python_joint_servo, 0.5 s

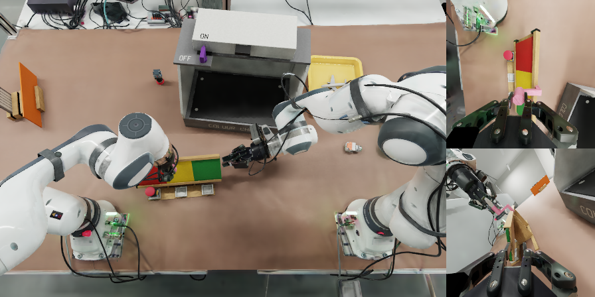R joints 46 24 5 -140 124 116 -129, 204 17 100, -23 93 -28, 79 1 -61, 30. L joints -19 -42 -49 -158 -36 124 -134, 151 204 207, 0 -1 -100, 100 8 0, 26. Camera -88 16 1042, 35 1 -94, 0 -100 -1
right.servo_j([0.805, 0.419, 0.086, -2.442, 2.156, 2.025, -2.259])
right.gripper.move(0.030)
left.servo_j([-0.325, -0.725, -0.863, -2.760, -0.633, 2.170, -2.334])
left.gripper.move(0.026)

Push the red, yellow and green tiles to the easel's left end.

right.servo_j([0.812, 0.419, 0.089, -2.438, 2.162, 2.029, -2.257])
left.servo_j([-0.315, -0.697, -0.889, -2.764, -0.637, 2.199, -2.336])
left.gripper.move(0.000)
